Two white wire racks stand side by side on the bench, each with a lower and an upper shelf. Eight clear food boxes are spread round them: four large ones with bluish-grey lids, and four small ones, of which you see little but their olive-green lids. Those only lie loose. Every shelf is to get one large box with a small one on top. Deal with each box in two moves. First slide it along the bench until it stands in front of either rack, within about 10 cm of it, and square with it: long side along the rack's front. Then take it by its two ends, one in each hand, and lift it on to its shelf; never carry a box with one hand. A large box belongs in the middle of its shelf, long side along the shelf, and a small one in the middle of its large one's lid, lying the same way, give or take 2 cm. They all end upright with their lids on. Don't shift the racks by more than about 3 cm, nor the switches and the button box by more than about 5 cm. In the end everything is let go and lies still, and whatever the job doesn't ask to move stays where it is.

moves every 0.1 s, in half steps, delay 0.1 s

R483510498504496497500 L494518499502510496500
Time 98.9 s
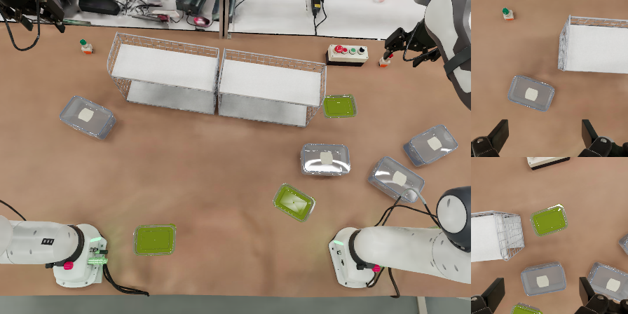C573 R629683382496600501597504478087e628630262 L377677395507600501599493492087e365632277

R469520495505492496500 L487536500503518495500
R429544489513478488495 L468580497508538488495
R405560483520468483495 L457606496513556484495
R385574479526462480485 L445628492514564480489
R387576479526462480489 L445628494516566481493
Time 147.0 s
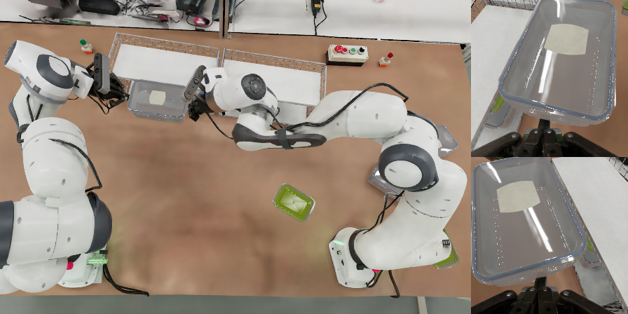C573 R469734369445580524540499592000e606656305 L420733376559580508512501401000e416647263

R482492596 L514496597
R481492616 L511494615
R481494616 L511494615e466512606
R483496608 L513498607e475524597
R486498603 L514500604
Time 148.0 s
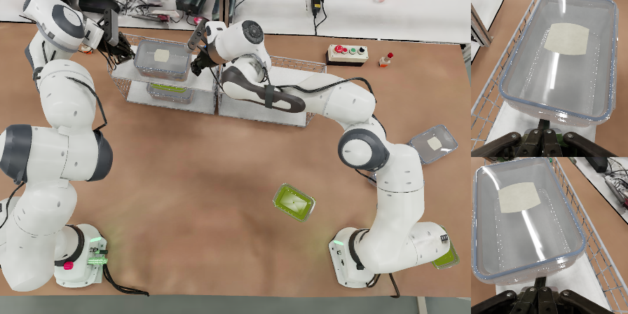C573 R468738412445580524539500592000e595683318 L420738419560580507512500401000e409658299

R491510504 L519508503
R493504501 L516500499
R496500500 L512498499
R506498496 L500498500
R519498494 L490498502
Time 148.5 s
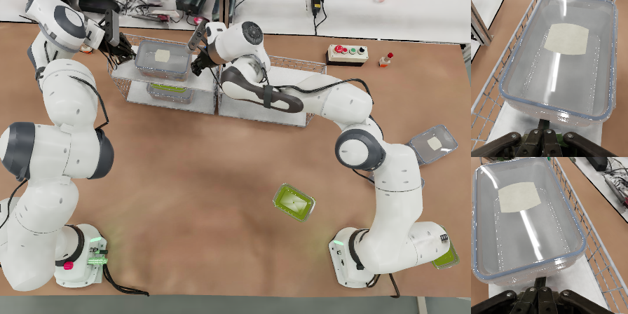C573 R469740412444579524539500592000e596683318 L420739419560579507512500401000e409659300

R538486492 L470486502
R551478492 L455474504
R543460486 L461454498
R530450481 L472442493
R514462487 L488456492
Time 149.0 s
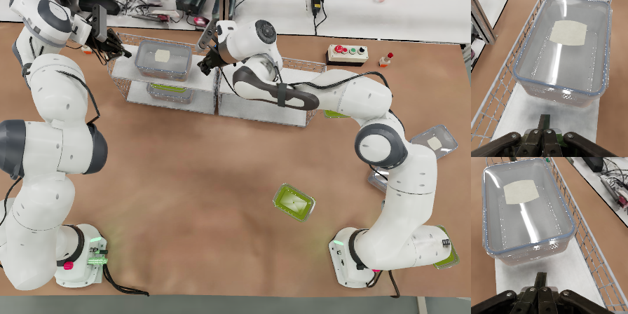C573 R477732409443579524539500592000e604675318 L412732420561579507512500401000e405657301

R508482493 L495478493
R504502502 L500498496
R503502504
R503500504e497494496
hold
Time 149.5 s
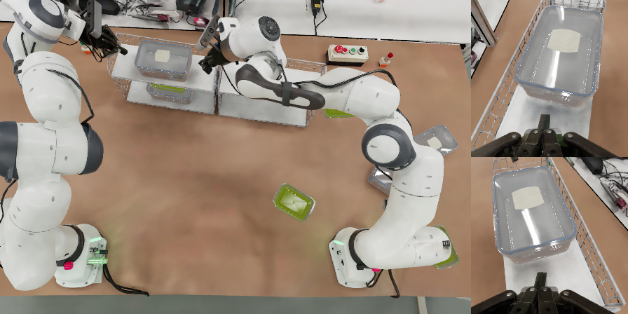C573 R478730408444579524539500592000e606672317 L411729419561579507512499401000e404655300

hold
hold
R502502505
hold
hold
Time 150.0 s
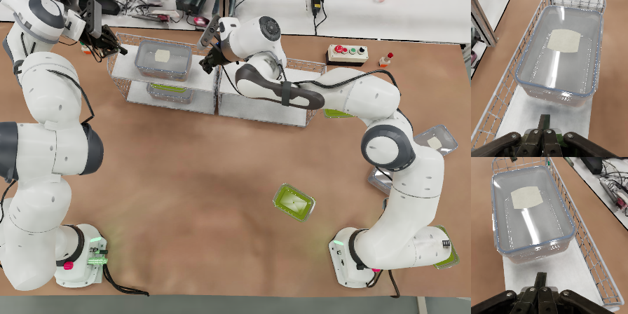C573 R478730409444579524539500592000e606671317 L411729419561579507512500401000e405655300

hold
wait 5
R518492496500502496500 L513488493506504501500
R535484493501504489500 L525476486511508501500
R582468481500506478500 L562456462524512501500
R612460470500508469500 L584448446534518499500
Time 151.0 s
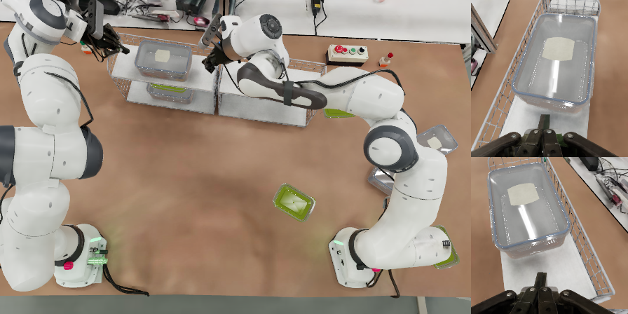C573 R485727408450583526541497591000e609665313 L417724416561578510505509401000e406651291

R635466459501508467514 L606462428540514496500
R633474451501508471505 L610482426539512493500
R632492444501506476508 L611508427540504491500
R635494443500504478500 L614520430539498490500
R632500435502504483510 L609538432535492493500
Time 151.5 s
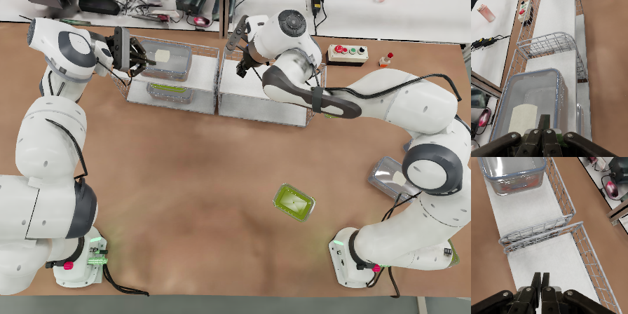C573 R520720397476592530545484588011e618644293 L446720397567568530498543410000e412644262

R630506434503504486505e507428362 L605546435533490497500
R628514433505504491509 L603552438530486502500
R622516432505504494500 L604560441528484503500
R622520432506504496510 L601568444523484507500
R620524431505504498505 L599570447522486509500
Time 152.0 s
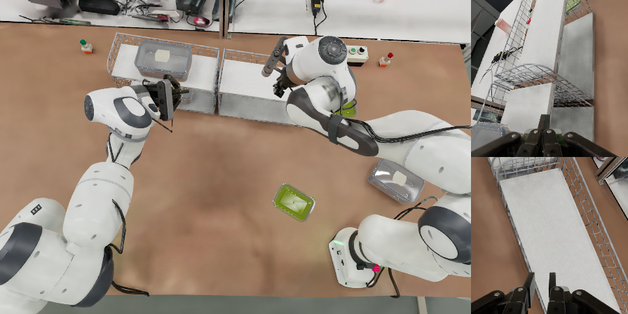C573 R552722381486593534547476585022e615632259 L473736379561559553505564423000e423656237

R619526433504504502508 L600572450520488513500
R623532435504506502500 L602574449520488514500e557622432
R626536434504506502509 L600580450516490517500e548624446
R621534429502504501505 L599580452516494517500
R620536427499504502508 L600580454516496517500
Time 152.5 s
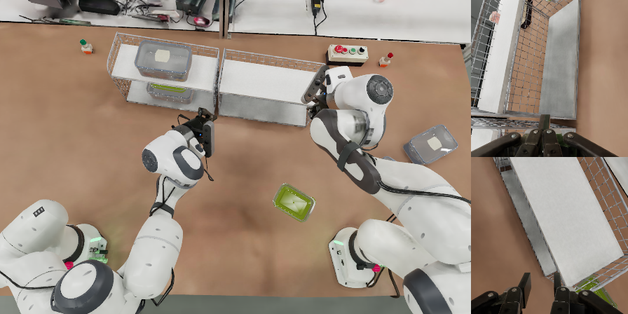C573 R583729365487592537550474582036e609634230 L498757364547558566499576435000e435681222

R621536429496504503500 L601578457515496514500
R620538429495504502507 L589570467509498509500
R618538428493504501500 L574562475504498505500e522552523
R616542427493504501509 L537530494e512528515
R618542428490504502500 L513510500
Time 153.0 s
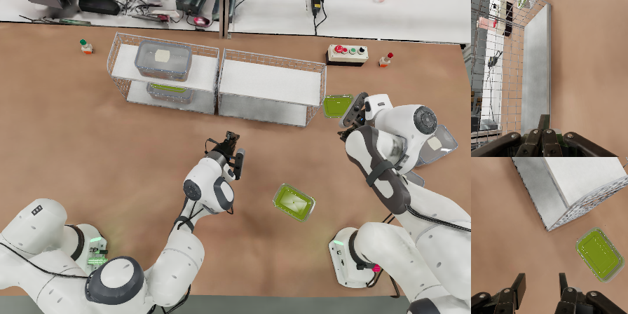C573 R613739347487594533554479581044e611638215 L517772355542556572493581441000e440695223

R620544429487502503508 L498502504
R620542431487502504500
R619544430487502507508 L502504501
R618546428487502507500
R617546429489500512500
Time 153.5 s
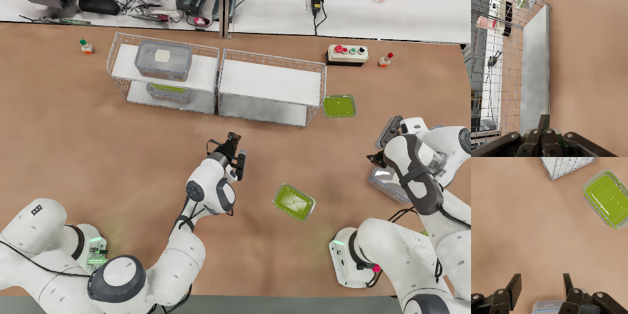C573 R643750329483596522557491582056e611639215 L517772355542556572493580441000e441696223

R618546432493500514500
R617546434496500516500
R614546435498500513500
R614548435500500509500
R618548437
